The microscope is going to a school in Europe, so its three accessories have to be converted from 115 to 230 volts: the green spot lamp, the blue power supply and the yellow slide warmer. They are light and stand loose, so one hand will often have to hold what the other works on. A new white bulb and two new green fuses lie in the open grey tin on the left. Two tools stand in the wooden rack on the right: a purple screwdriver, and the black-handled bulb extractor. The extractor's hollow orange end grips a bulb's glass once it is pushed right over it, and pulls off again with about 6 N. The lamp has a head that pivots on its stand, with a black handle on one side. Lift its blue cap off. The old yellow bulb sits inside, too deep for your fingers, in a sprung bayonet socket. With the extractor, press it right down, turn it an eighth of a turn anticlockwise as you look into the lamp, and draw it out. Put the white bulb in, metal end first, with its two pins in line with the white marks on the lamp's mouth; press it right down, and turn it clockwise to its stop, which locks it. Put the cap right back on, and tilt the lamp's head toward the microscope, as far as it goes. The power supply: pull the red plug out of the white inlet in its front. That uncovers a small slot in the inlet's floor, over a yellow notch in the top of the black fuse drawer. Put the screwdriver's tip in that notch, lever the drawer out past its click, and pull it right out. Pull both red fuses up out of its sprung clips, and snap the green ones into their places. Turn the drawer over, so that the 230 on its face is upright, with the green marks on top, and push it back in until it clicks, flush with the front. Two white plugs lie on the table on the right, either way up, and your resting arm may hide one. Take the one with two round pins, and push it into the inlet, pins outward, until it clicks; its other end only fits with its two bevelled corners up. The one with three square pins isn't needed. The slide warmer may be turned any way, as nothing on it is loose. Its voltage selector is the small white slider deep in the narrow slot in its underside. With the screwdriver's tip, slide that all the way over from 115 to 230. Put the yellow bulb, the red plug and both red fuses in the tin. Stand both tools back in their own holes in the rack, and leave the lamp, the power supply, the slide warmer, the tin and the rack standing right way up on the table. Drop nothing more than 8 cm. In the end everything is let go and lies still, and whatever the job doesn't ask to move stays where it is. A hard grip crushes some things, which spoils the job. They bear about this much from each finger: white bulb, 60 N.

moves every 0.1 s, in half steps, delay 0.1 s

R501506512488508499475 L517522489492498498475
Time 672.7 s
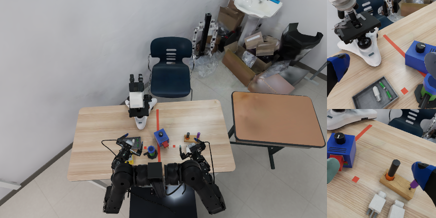C560 R534797360462529588589485543099e561761263 L453784363539522589588520457100e432771262

R507514524476516501475 L533544479486494495475
R501500524484514503486 L531540481488496495486
R501500522486512501474 L531540481488496493500
R501506522482514501475 L535548478486494495500
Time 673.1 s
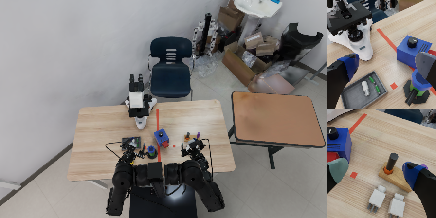C560 R536800363471543585592490537064e561764266 L459791360537527589590515458075e436771260

R501504526482514501486 L547556470482496493500
R501506524480514503500 L545554472484494493500
R503508524478514503500 L545556474484494493500
R503508524480514501500 L545554476484494491500
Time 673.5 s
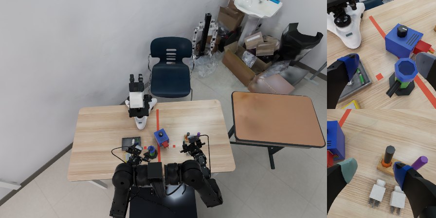C560 R538803368480557579596495528050e560769273 L468802355535536586592506460075e442771257

R503510530478516501500 L539552486488496493500
R505514532472520503500 L534556493490496496500
R506514536470522501500 L522544503494498498500e495514518
R504514538468522501500 L514526509e483514521
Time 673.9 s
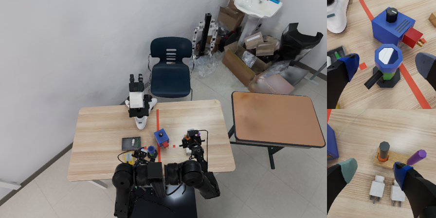C560 R540806373490572569599498516050e559774284 L475812352534542584593499463075e446772258

R502514538468520501500 L506510508
R504514538470520503500 L504502504
R504518536468522503500 L500498504
R503518534468522501500
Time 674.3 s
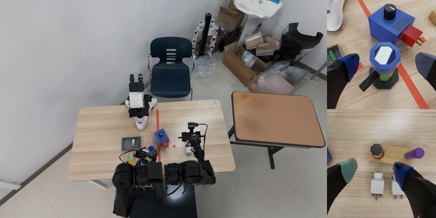C560 R542810379500586550600499501050e557776300 L475814353534542584593500462075e444774259

R497510524482512501500 L500498504
R495514516490508502500 Le484502507
R498522508488508501500 Le482502507
R496522508488506503500
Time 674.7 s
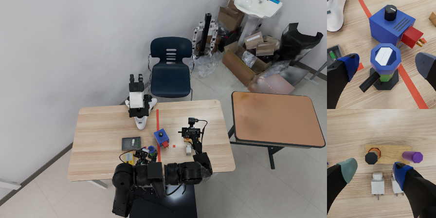C560 R543813383504591541600498493050e554776309 L475814353534541584593500463075e443774260

R498516508490506504500
R496512504492504502500e503492516
R494512502e506494508
R498514500
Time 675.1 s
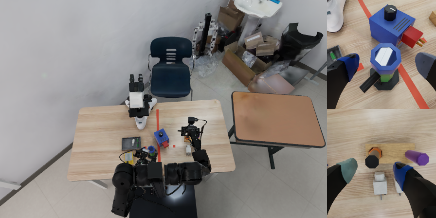C560 R542815384504593536600499491050e553776312 L475813353534541585593500463075e443774260

R498516498
R496514498
R496510496
R496506498
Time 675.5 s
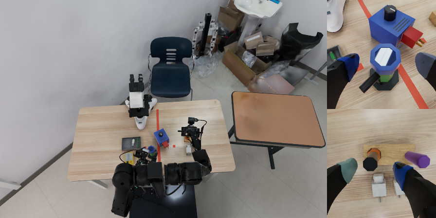C560 R543817384505593536600498490050e554775312 L475813353534541585593500463075e443774260

R494504498
R494504498
R494504498
R494504498
R496502500
hold
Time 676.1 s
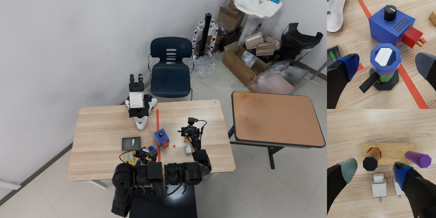C560 R542817384505593536600498490050e553776312 L475813353534541585593500463075e442774260

hold
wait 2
R496514498500498500500 L502510504500502498500
R496526496498498502500 L504518508
R496530492 L504520508
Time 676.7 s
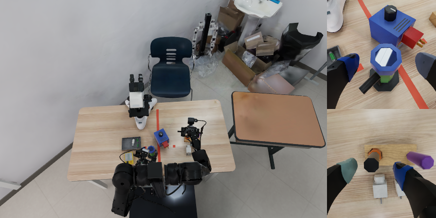C560 R542820384504593536600499491050e553776312 L475815354535541585593499462075e442774261

R498524496 L506518506
R496518498 L504514506
R496516498 L504512506
R498516498 L506512506
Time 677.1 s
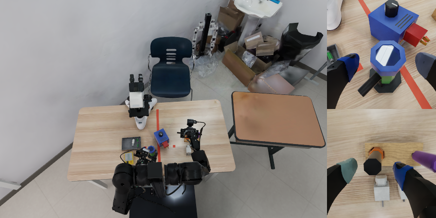C560 R541824383503594535600500491050e552777311 L475818355535541584593500462075e443776264

R498516498 L506512506
R500512498 L504508502502502500500e492504510
R500508500 L504504502e490502508
R500506500 L502508502
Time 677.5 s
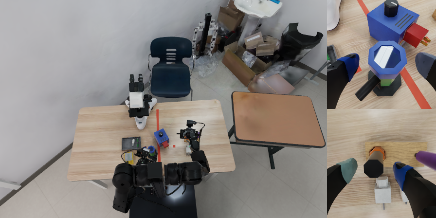C560 R541826383503594535600500491050e551777311 L476820356536540584592500461075e443777265

R500504500498498498460 L502504502500500500460
R502502500498498498460 L500502500500500500460
R502500502500500500464 L502500500500500500460
R502498502502500500480 L502500500500500500460
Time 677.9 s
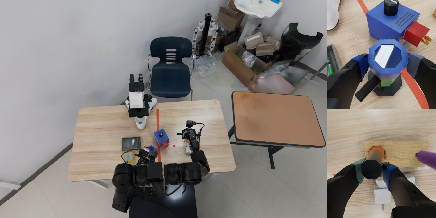C560 R540827383504594534600499492021e551777311 L476821356536540584592500461048e442777266

R502498502500500500480 L502500500500500500460
R500498502500500500480 L502500500500500500460
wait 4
R502484502 L498476498
R506468504502502502490 L494452496498500502490
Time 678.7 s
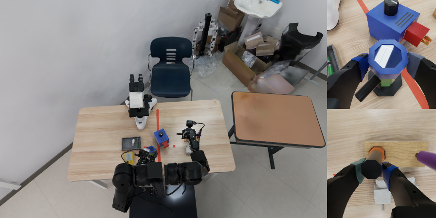C560 R540827382503594533600499492021e551777312 L476820356535541584592500462048e441776264

R506452508 L483452477
R506446506 L474470459502502498490
R500448504504498500490 L466504442
R498454502 L465522440498500500490
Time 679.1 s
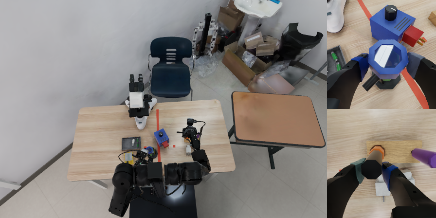C560 R540818383502594534600500492021e553776312 L472813350536539585592500461048e438772259

R498462502502496500490 L464530442
R484472495502486500490 L476550457
R471482487502478500490 L483566471
R465488482500476498490e518490497 L489572479
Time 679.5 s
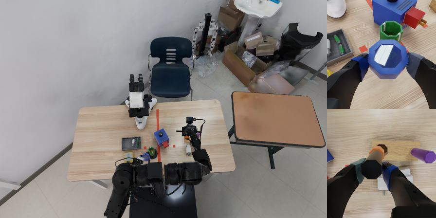C560 R537812382499594535600501500021e554775313 L467822341535541584592500461048e436769257

R459492478500472498490e520490499 L493570486
R457486478502470498490 L495572488
R459486482502474500490 L494562490
R451484480502474500490 L498554492
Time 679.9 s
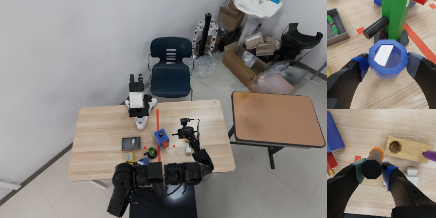C560 R528810378493594534598501518021e556774313 L465836339535541584592500461048e438773261

R441480475502470500490 L500548496
R449480480502476500490e511488513 L500536498
R447480482502478500490e511486519 L500518500
R447480478504476496490 L502506500
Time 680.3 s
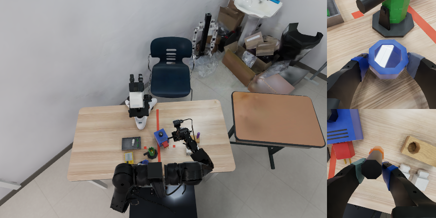C560 R518807374487594532594501534021e556773314 L465843338535541584592500461048e440776265

R441480475504476498490 L504502500
R435480473502478502490 L502502500500500498520
R433478471502478502490e491490530 L502500502502500498520
R433478471502478502490e492486536 L502498502502500498516
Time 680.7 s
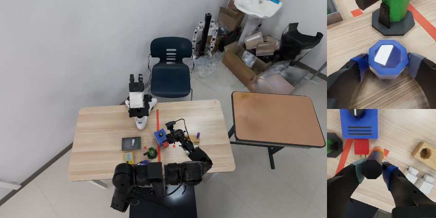C560 R506804368482593531588501548021e554773318 L465844338535541584592500461064e440777266

R435478471502478500490
R435478473502482498490
R429478471502482500490
R431478471500486502490e468488537
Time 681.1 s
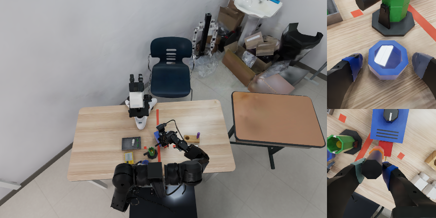C560 R493800363479593529581500559021e549771325 L465844338535541584592500461066e440777266

R433480469500492500490e470478545
R439482473502492498490
R445484476502494500490
R457488482
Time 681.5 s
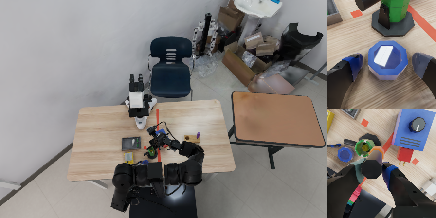C560 R480796357477593528578501562021e543767332 L465844338536540584592500461066e440777266

R465490486
R474494489
R488506493
R500518496
